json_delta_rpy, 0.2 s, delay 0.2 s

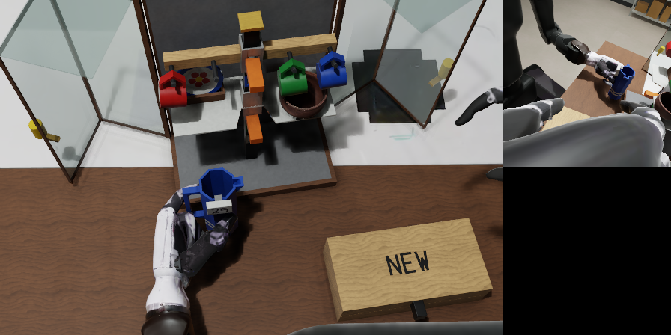R 412 -182 302, -33 84 -43, 88 44 19, 56, tips -25 82 166, -28 157 171, -36 102 114, -47 103 106, -63 105 95. L 440 102 96, 59 -79 18, 80 59 -1, 48, tips 15 99 155, 13 168 153, 27 113 100, 43 111 100, 65 111 101. Camera 97 54 858, 46 0 -89, 1 -100 0

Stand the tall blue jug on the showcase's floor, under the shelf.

{"right": {"grip": 0.68}, "left": {"position": {"x": 16.6, "y": 2.1, "z": -0.5}, "rotation": {"roll": -0.3, "pitch": -0.1, "yaw": -0.3}, "grip": 0.35}}
